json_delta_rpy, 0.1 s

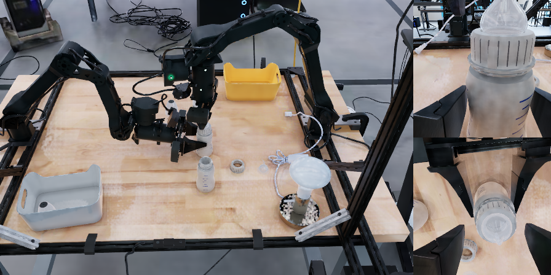R -59 -96 129, -1 0 -100, 98 -18 0, 49. L -57 -96 59, -11 -99 -10, -99 11 1, 46. Camera -873 -73 813, 74 -3 -68, -3 -100 1

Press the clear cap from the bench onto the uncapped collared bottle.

{"right": {"position": {"x": 1.7, "y": 1.0, "z": 14.6}, "rotation": {"roll": 0.4, "pitch": 0.0, "yaw": -1.1}, "grip": 0.63}, "left": {"grip": 0.00}}
